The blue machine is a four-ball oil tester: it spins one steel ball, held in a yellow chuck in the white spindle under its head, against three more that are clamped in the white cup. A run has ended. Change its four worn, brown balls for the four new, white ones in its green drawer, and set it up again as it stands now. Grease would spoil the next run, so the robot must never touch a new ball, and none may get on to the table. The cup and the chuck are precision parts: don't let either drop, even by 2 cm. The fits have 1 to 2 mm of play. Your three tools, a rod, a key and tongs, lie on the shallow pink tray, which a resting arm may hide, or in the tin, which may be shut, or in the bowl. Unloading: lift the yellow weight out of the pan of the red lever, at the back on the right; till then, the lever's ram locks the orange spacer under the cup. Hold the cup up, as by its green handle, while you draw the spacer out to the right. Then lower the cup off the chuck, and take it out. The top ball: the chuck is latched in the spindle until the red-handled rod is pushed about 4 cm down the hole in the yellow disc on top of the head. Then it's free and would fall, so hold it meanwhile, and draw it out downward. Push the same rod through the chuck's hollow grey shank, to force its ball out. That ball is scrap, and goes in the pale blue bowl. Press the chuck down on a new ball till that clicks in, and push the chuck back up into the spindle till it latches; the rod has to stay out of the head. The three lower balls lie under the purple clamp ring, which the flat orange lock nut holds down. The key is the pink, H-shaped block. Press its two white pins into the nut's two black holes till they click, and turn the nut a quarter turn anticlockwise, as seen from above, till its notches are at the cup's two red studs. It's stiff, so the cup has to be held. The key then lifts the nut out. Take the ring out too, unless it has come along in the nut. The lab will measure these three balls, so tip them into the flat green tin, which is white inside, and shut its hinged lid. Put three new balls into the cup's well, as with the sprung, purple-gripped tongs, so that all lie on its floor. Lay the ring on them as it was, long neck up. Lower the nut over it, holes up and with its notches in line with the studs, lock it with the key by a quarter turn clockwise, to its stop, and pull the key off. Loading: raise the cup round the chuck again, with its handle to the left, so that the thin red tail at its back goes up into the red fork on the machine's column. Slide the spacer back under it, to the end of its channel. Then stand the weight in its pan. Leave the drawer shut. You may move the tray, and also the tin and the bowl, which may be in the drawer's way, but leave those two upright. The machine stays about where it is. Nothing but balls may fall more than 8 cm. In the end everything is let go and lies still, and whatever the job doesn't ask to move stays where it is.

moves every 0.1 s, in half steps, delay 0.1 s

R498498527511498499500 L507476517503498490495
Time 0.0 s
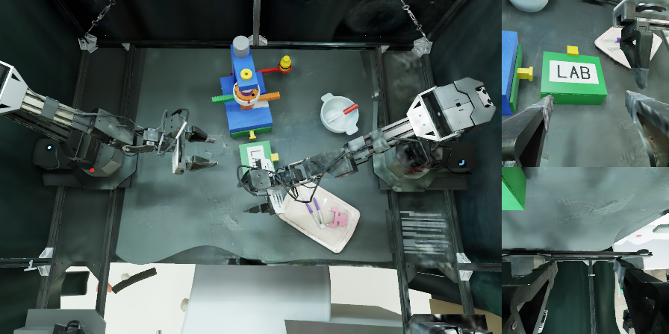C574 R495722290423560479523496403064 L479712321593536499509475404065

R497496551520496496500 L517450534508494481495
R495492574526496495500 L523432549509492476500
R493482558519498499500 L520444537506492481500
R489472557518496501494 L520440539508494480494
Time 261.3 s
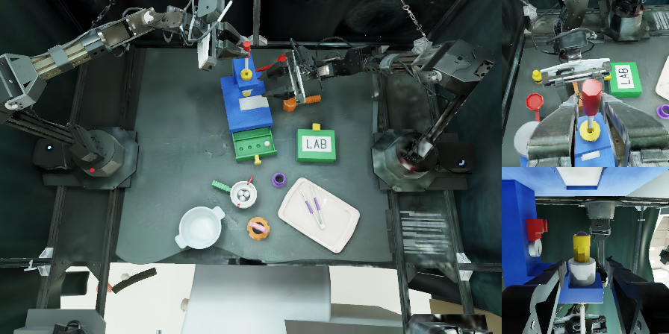C574 R508707368403518483517499402043 L501664368589545501501501400015

R496502505
R497500503
R497502503
R499502504
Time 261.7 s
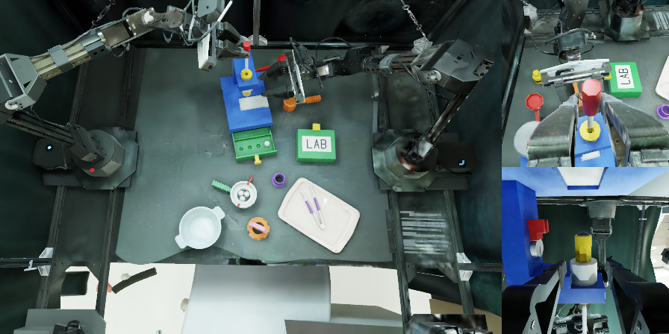C574 R508707369403517483517499401043 L501664368589545501501501400015

hold
hold
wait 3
R486500498 L500502500502500501505
R473504494 L498504501
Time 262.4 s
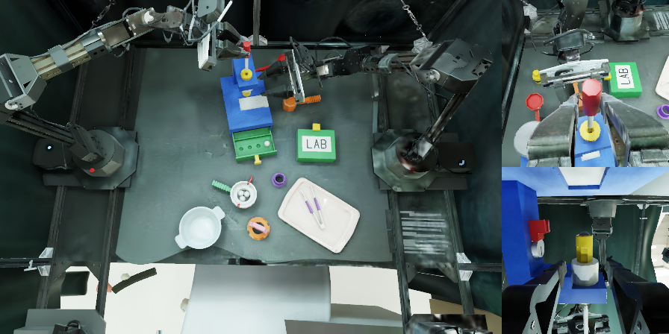C574 R508707370403517483517499401043 L501664368589545501501501400015

R465506492 L498506501
R463506485 L498506499
R472504483
R477502487
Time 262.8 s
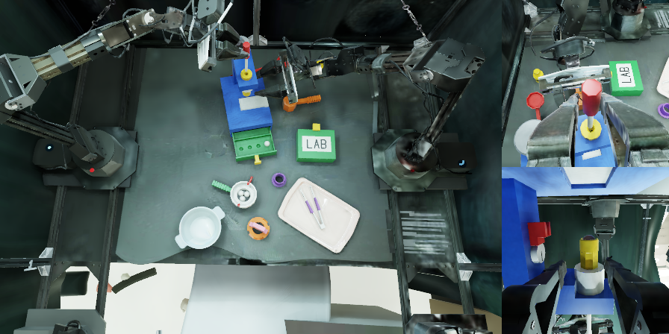C574 R503708370403517484516498401043 L501665368589546502501501400015

R479502487
R479504487
R481502486
R483502487
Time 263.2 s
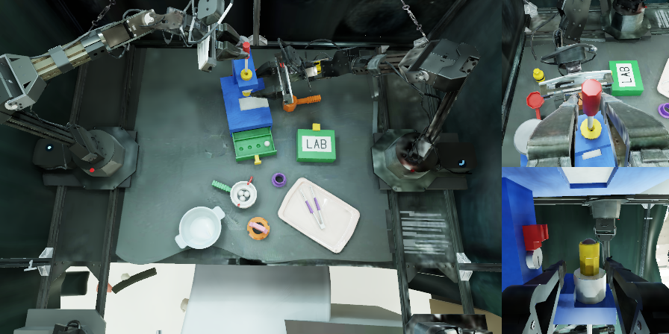C574 R500709369403517484516498401043 L501665368589546502501501400015

R483502488
R484502489
R489502488
R493500489
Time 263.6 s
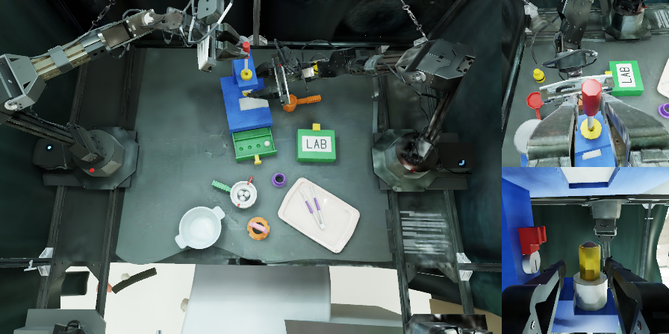C574 R498709369403517484516498401043 L501665368589546502501501400015

R495500490
R495500488
R497500491
R497500489
R498500493501498498495
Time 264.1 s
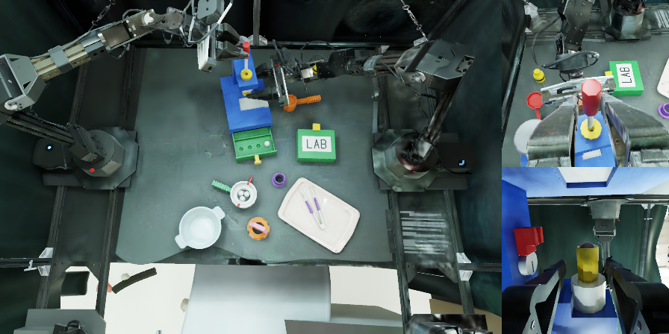C574 R498709368403517483516498401043 L501665368589545502501501400015

R498498499501500498495
R500498500502500501490
R501496498500500500490
R500496500500500500490
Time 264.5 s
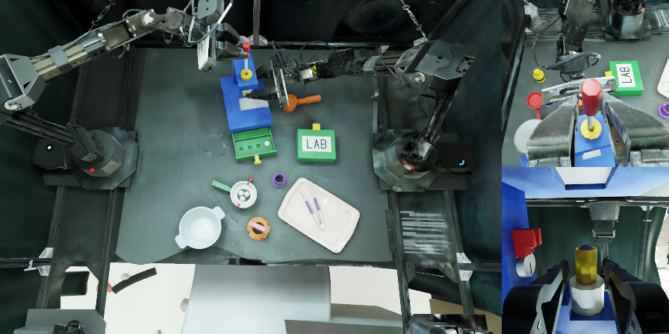C574 R497709368403518484516498401032 L501665368589545502501501400015

R500496500500500500490
R500496500500500500490
R501496498500500500490
R500496500500500500490
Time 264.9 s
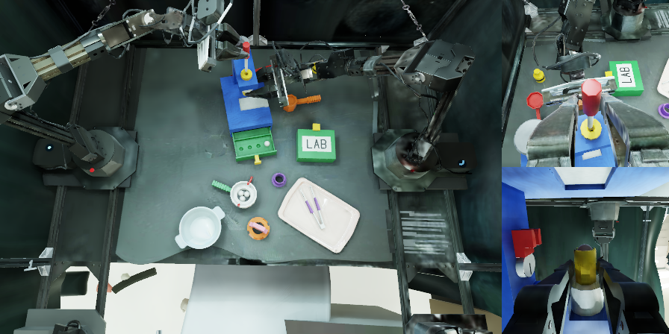C574 R497709368403518483517498401024 L501665368589545502501501400015

R500498500500500500495
R501498498500498500495
R500498500499500502495
R500496500501500502505
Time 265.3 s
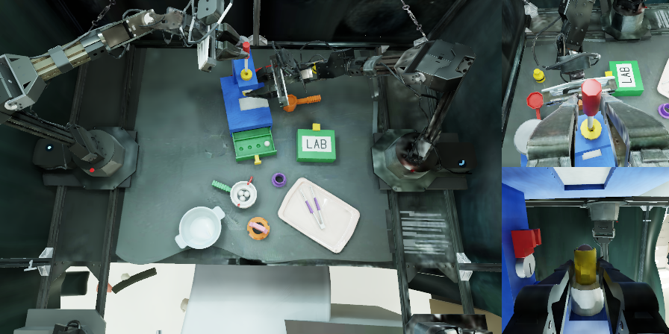C574 R497709368403518483517498401024 L501665368589545502501501400015

hold
hold
hold
hold
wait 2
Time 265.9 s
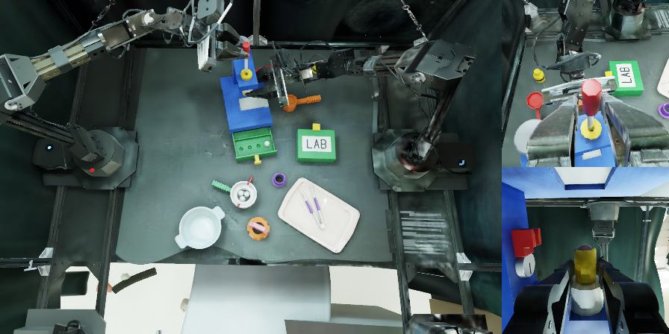C574 R497709368403518483517498401024 L501665368589545502501501400015

hold
hold
hold
L501500498501502498500
hold
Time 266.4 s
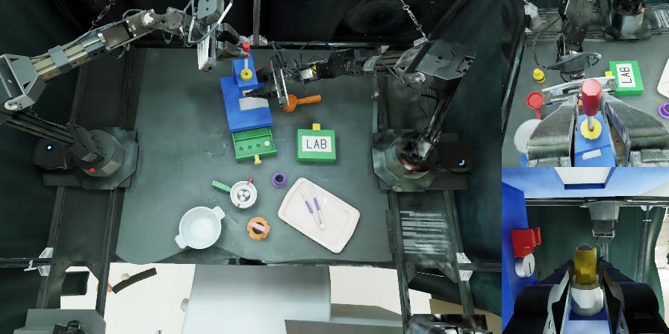C574 R497709368403518483517498401024 L501665368589545501501502400015

L498504499
L498504499
hold
hold
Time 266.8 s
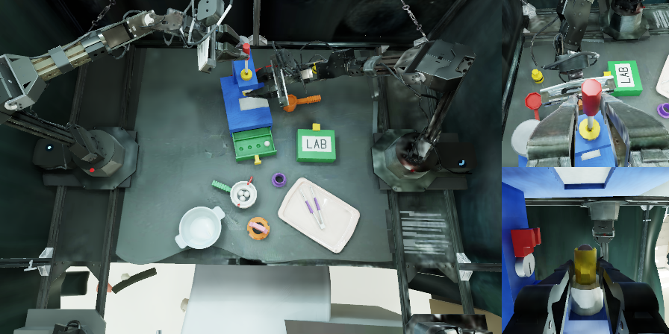C574 R497709368403518483517498401024 L501666367589545501501501400015

L498502499
L498504499
L500506500
L500506500
